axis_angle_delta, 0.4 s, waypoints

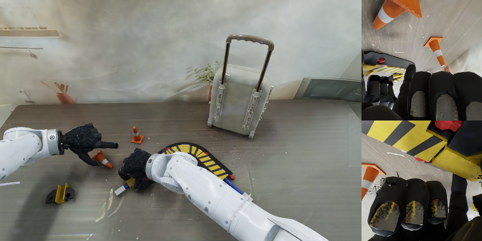R 413 174 20, -36 38 -85, -74 -67 2, 23, tips 10 -144 198, 9 -171 189, 3 -134 103, 12 -132 88, 23 -131 82. L 501 281 74, -4 -24 -97, 69 -71 14, 65, tips -57 121 191, -49 198 187, -32 128 99, -19 132 92, -5 139 85. Camera 79 -11 700, 67 2 -74, 0 -100 -2

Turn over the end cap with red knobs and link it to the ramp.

right position: 0.0 0.1 -0.5; rotation: -0.97 0.05 0.23 0.1; gripper: 0.0; thumb: 0.0 -0.1 0.0; index: 0.0 0.0 0.0
left position: 0.0 0.0 0.0; rotation: 0.11 -0.97 -0.22 0.1; gripper: 6.7; thumb: 0.0 0.0 0.0; index: 0.0 0.0 0.0; little: 0.0 0.0 0.0
